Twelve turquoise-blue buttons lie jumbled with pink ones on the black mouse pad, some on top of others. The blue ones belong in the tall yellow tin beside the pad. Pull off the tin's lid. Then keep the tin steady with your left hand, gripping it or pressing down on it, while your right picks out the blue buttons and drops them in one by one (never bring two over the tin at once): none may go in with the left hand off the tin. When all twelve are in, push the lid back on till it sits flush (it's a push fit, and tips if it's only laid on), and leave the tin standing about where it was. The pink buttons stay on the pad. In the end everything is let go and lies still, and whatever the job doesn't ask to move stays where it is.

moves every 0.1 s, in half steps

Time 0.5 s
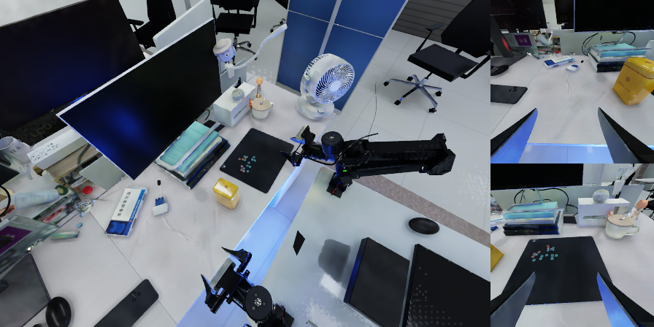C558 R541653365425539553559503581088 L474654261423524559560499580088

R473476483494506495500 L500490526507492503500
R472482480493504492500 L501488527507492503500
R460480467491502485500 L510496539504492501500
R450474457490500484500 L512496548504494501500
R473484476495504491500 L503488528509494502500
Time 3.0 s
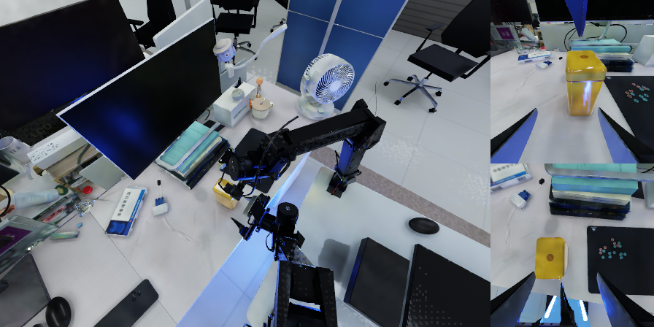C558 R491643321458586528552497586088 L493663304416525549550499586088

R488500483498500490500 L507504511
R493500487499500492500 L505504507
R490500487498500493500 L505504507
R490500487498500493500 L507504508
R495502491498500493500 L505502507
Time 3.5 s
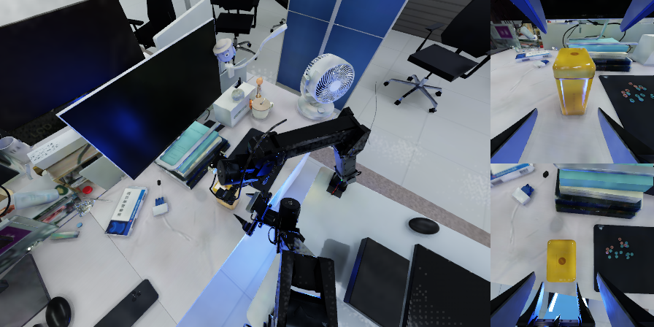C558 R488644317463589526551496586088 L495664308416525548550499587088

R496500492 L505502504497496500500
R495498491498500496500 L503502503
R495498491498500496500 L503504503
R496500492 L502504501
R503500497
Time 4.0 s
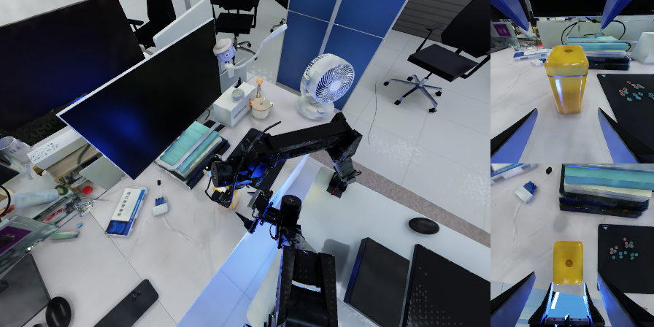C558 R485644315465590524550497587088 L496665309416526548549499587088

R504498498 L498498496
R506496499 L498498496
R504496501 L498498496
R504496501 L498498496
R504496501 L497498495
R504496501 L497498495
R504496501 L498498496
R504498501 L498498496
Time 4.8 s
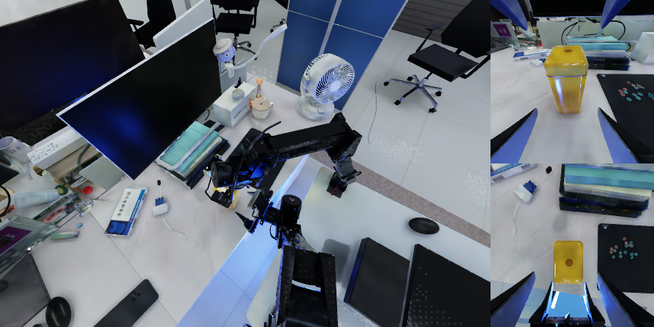C558 R486644314465591524550496586088 L496665309416526548549499587088

L497498495
L497498495
L498498496
L497498495
L497498495
L497498495
L497498495
L498498496
L498498496
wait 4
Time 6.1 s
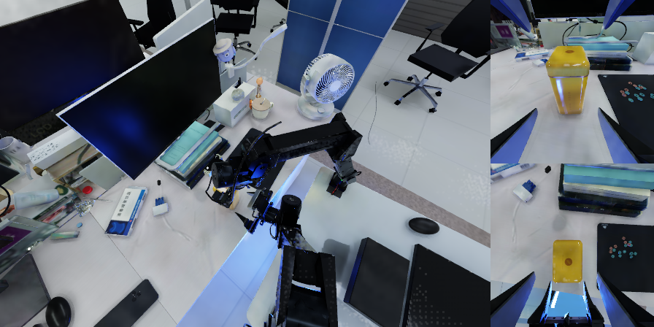C558 R486644315465591524550496586088 L496665309415526547548499588088

hold
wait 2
R496516502500502497500 L485514509502500504500
R492532504 L469528519504500508500
R488540506500502497493 L461526525505500509500
R485538506498500499493 L467514528507502508500
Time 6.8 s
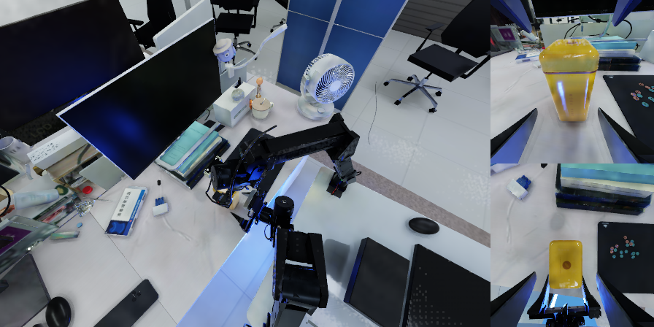C558 R485649316467591525551495586083 L490669311413521545546501589088

R485530503498500499495 L474508525506504505500
R487524500 L480508522505506504500
R491518498 L488504518503506503500
R493516499498498499495 L490502515503504503500
R493516499497498497495 L491504514
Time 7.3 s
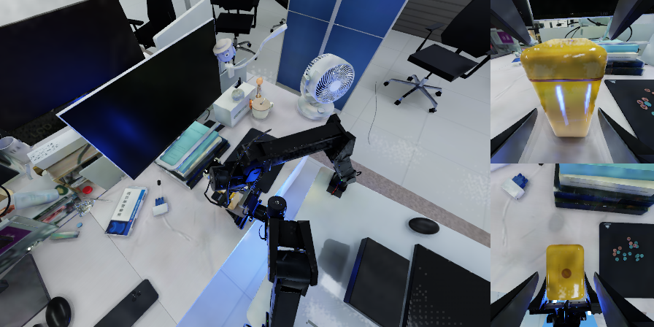C558 R484652316467591525552495585077 L486671314413517546547501588088

R493518499 L489506514503504503500
R493518499 L489504514
R493516499 L489504514
R493516499 L491502514503504503500
R494512498 L495504509
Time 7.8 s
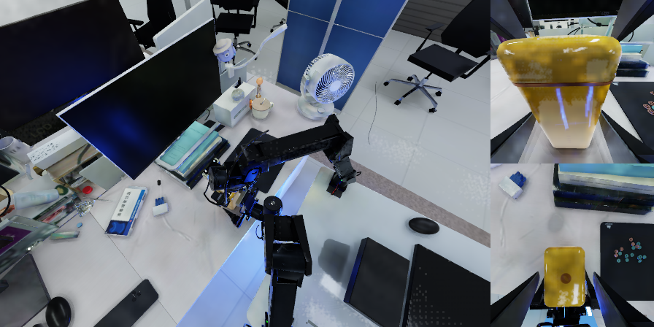C558 R483653317467591525552495585076 L483672316412514546547501588088

R497510497 L502500507
R497510497 L502500507
R497508497 L501500506
R497508497 L501500506
R497508497 L502500507
R497508497 L502500507
R497508497 L502500507
R497508497 L502502504
R497508497 L502502504
R497508497 L501502506
R497508497 L502502507
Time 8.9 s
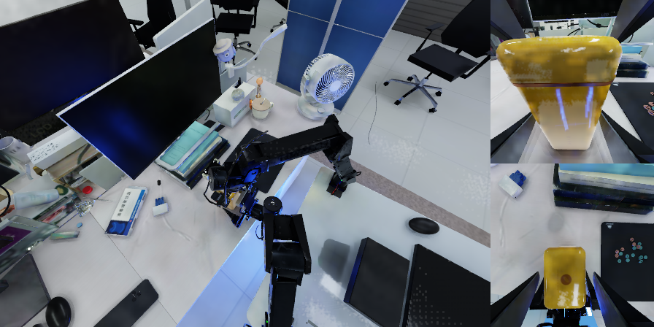C558 R483654317468591524552495586076 L483672316412514546547500588088

R497506497 L502500507
R498504499 L502500504
L502502504
L502502507
L502500507
L501500506
L502502504
L503502505
L502502504
L502502504
L502502504
L501502506
L501500506
R500500500500502500460 L502502504501504498460
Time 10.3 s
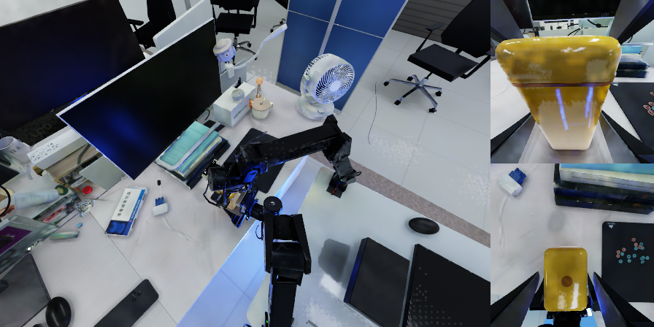C558 R483655316468592524551496586069 L483672316412514546547500588081

R500500500500500500460 L502502504501504498460
R502500501500500500460 L501500506501504498460
R503500503501502498460 L500500503500502500460
R502500501501502498460 L500500503500502500460
R503500503501500498460 L500500503501502498460
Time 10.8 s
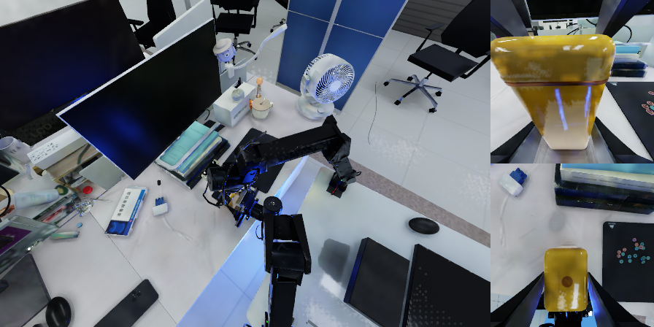C558 R482655316468592524551496586060 L483672316413514547548500588058

R499490504503500503490 L503530497488504498490
R497480507505500507490 L506560489474508497490
R494470511507502508490 L507582482464510497490
R490460512508502512490 L509602476454514496490
R491452514509504515490 L509602476453514495490
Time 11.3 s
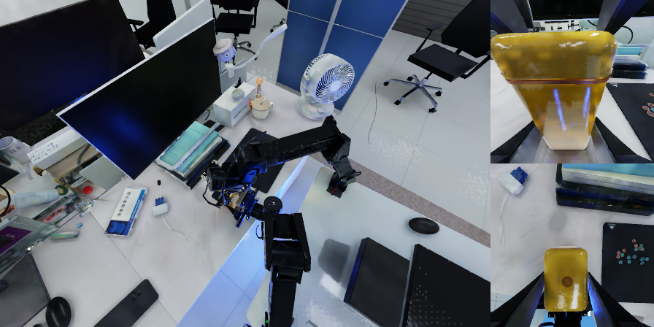C558 R482655316468592524550495587060 L483672316412513546546499589058

R489446514510504516490 L512602476451516497490
R487440516510504516490 L512602476451516494490
R489436517509506518490 L510600478451516494490
R489430517509506518490 L510600478451516494490
R486426517509506518490 L509600476451518494490
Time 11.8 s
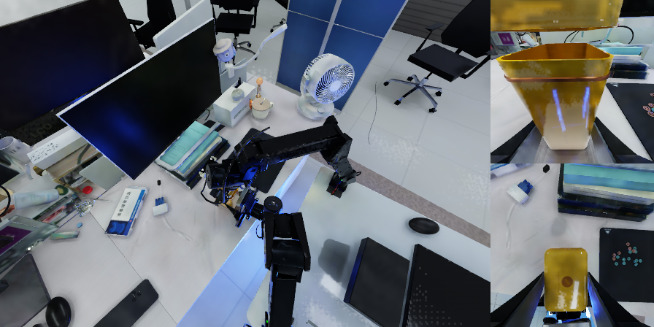C558 R480647317463589526550496586060 L483672317412513546546499589058

R500500500500500500490 L500500500500500500490
R500500500500500500490 L500500500500500500490
R497488500 L499514494493500499490
R493474505501502508490 L499514494494500501490
R499488504 L499514494494502501490
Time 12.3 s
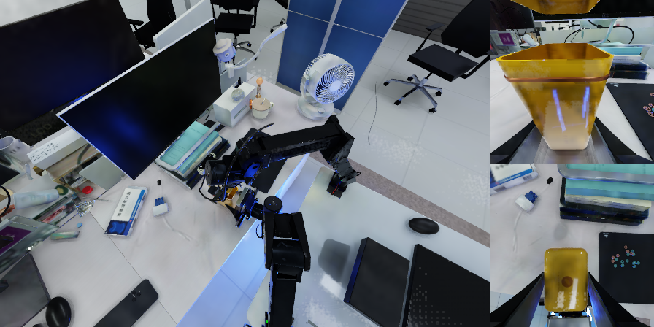C558 R479645317462589526551497586060 L483672316412513545546499589058

R500492503 L499512494494502501490
R499492504 L500514497493502499490
R499492504 L500514497493502499490
R500492503 L500514497493502499490
R513492529 L500514497493502499490
R528494551 L500514497493502499490
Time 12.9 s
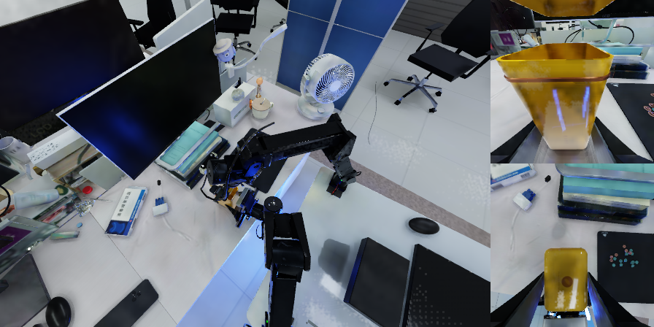C558 R482646320462589527551496586059 L483672316412512545546499589058

R535492567500502503490 L500514497493502499490
R534492566 L500514497493502499490
R535498562499498502490 L500514497493502499490
R523496539 L500512497493502499490
R527502537 L501512498494502501490
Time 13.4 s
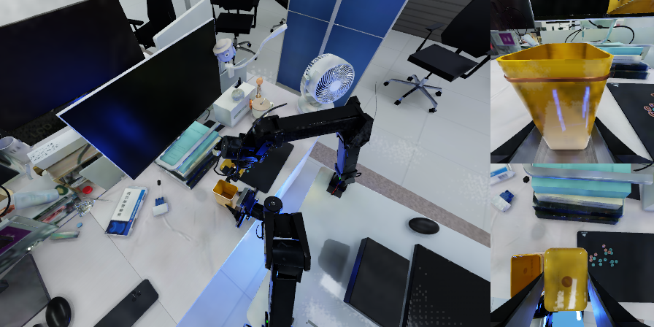C558 R490646334463589527552496586059 L483672316412513545545499589058

R536510542499498502490 L501514498494502501490
R544512554 L500512497
R527504537 L500512497496502499490
R529512528499498502490 L501512498494502498490
R540522533 L501512498493502499490
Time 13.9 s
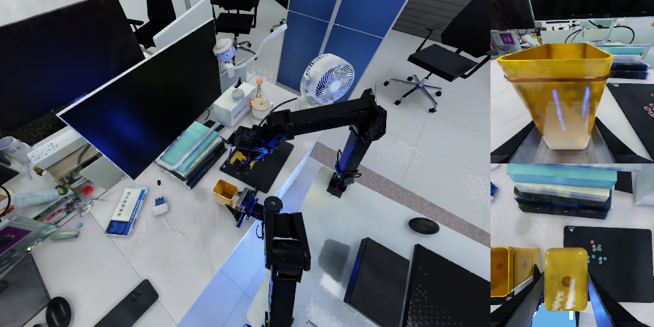C558 R500650344464590526551496586059 L483672316412513545545499589058

R550528543 L500514497494502501490
R529514528 L500512497494502501490
R528518523499498502490 L501512498
R541526528 L501512498496502499490
R552534537 L500512497496502499490
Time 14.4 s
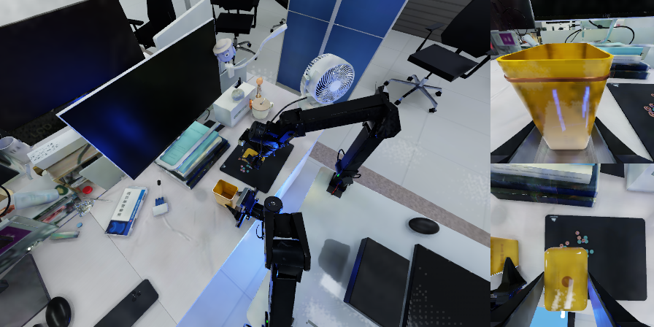C558 R511657353465590525552496585059 L483672316412512545545499589058

R531520525 L500512497493502499490
R529520521499498502490 L501512498493502499490
R539528529 L500514497493502499490
R552534537 L500514497494502501490
R532522524 L501512498494502501490
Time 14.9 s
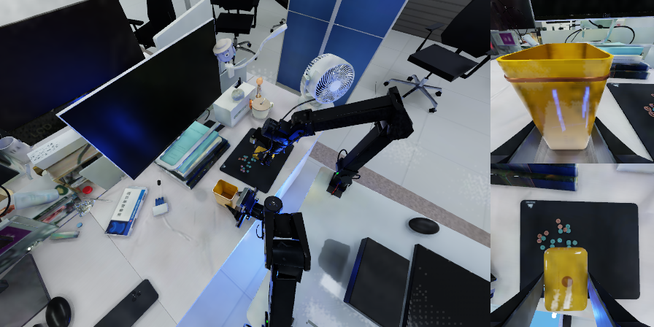C558 R522664360466591525552497585059 L483672316412513545545499589058

R526524521499498502490 L501512498
R534534528 L500512497496502499490
R545544537 L500512497496502499490
R526528521 L501512498494502501490
R518532519502498501490 L501512498493502499490
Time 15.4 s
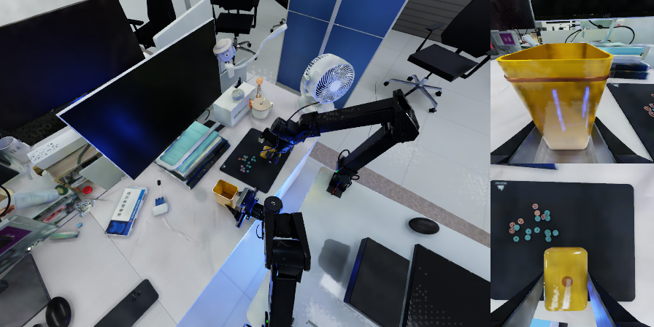C558 R530672367466591524552497585059 L483672316412513545545499589058

R524544525 L500512497494502501490
R521538522 L500514497494502501490
R504524508 L501512498496502499490
R494520501 L501512498494502498490
R498520499 L500512497493502499490
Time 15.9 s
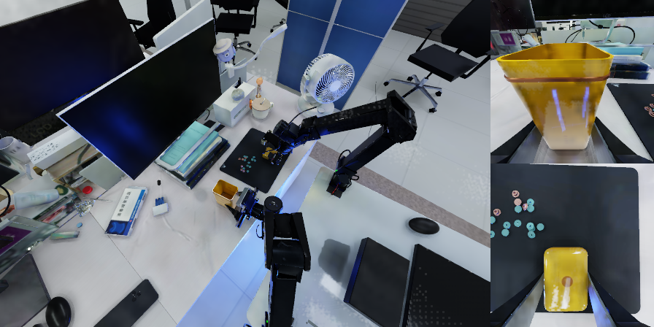C558 R534679370466591524552497585059 L483672316411513545545499589058

R498514499 L501514498494504501490
R498506499499498502514 L501512498494504501490
R500504497497498500514 L501512498496502499490
R500504497498500499511 L501512498494502498490
L501512498493502499490
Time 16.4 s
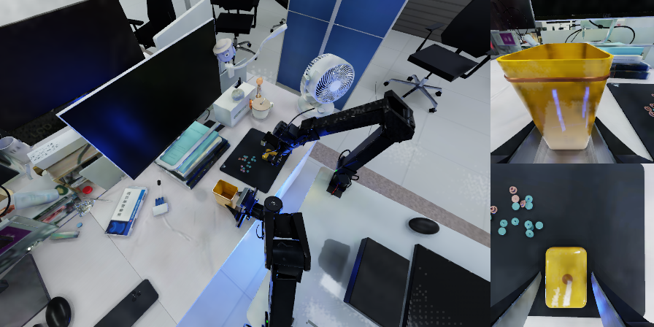C558 R533681370466591524552497586072 L483672316411513545545499589058

L501514498494504501490
L501512498494504501490
L500512500494502501490
R500462497497500497500 L500512500494502501490
R498424496497500495500 L501512498496502499490
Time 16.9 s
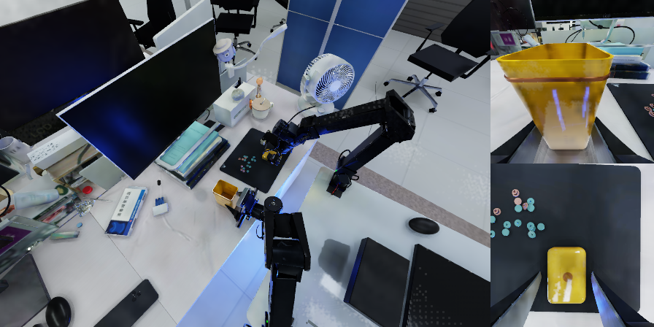C558 R533676370467591523552497586072 L483672316411512545545499589058

R475438480492500488490 L501512498494504498490
R459480462486500479490 L501512498493502499490
R465506461486502476494 L501514498493502499490
R463508463488504477480 L501512498494502501490
R455510461489504478480 L501512498494504501490
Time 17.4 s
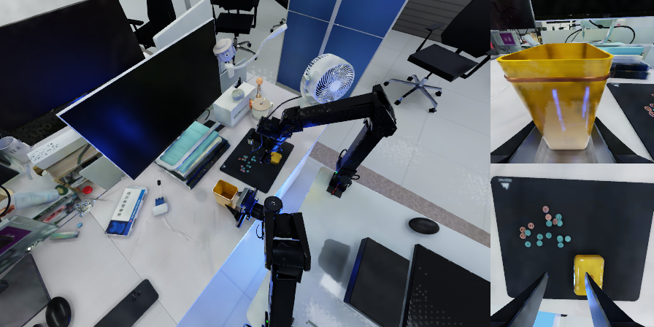C558 R522671362480597515551497586049 L483672316412513545545499589058

R456512462490502481490 L501512498494502501490
R461510463490502481480 L500512500494502501490
R462508467490502481481 L500512500496502499490
R468510466488502483490 L500512500496504499490
R477508471490502484500 L500512500493504499490
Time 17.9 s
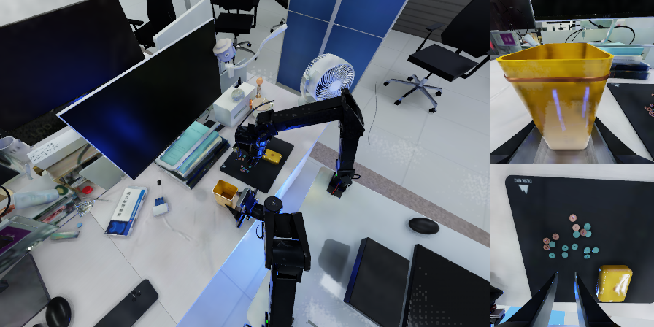C558 R511673354493599508551496586025 L483672316411512545545499589058

R483506476492502488495 L500512500493504499490
R488504480493502489495 L500514500493502499490
R490504484493502492500 L501514498494502501490
R493502487495500493500 L501512498494504501490
R493502487495500493500 L500512500496504499490
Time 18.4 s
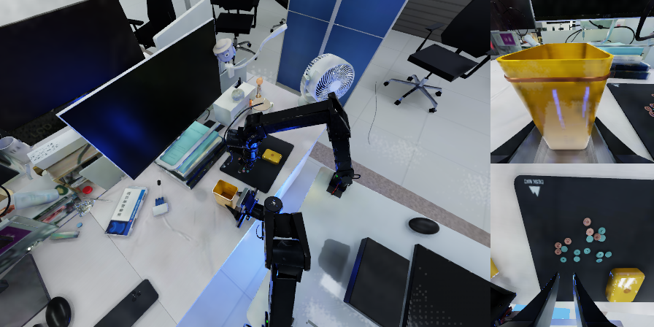C558 R507673351499600505551496586021 L483672316411512545545499589058

R493502487495500493500 L500512500494504498490
R494502488495500493500 L500512500493502499490
R496502489495500493500 L500514500493502499490
R499502492 L501512498494504501490
R505500494 L501512498494504501490
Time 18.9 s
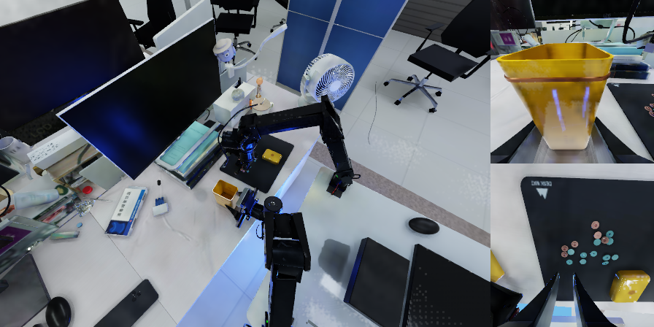C558 R504674349502600503551496586021 L483672316412513545545499589058

R505500497 L500512500494502501490
R504500495 L500512500496502499490
R504498495 L500512500496502499490
R504498495 L501512498493504499490
R505500497 L501512498493504499490
R504500498 L502514501493504499490
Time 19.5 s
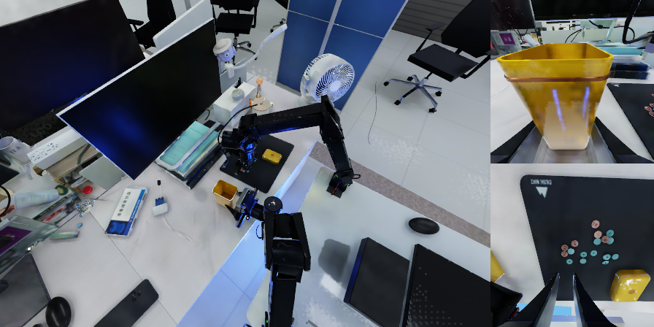C558 R505674349503600503551496586021 L483672316412513545545499589058

R503500497 L500514500494502501490
R503500497 L501512498494502501490
R504498498 L503512500496504499490
R505500497 L503512500494504498490
R505500497 L502512501493504499490
R505500497 L500514500493504499490
